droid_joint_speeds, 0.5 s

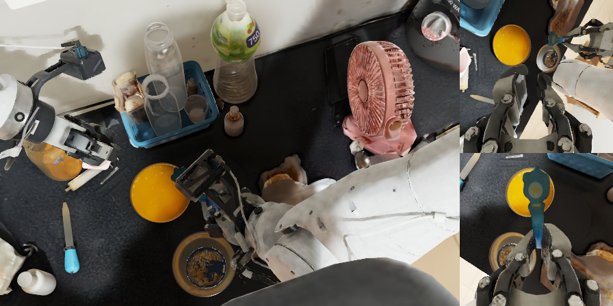R joints 55 -84 -58 -133 79 19 -29, 371 -17 108, 58 39 -71, 47 -88 -10, 8. L joints -23 -62 26 -60 -56 -30 -80, 476 102 195, -25 -56 -79, -68 -48 56, 11. Camera 178 15 896, 31 -11 -94, -34 -94 0

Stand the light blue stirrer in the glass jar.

[-0.37, -0.13, -0.15, 0.10, -0.34, 0.05, -0.84, 0.98, -0.06, -0.03, 0.15, 0.00, -0.11, -0.06, 0.04, 0.91]
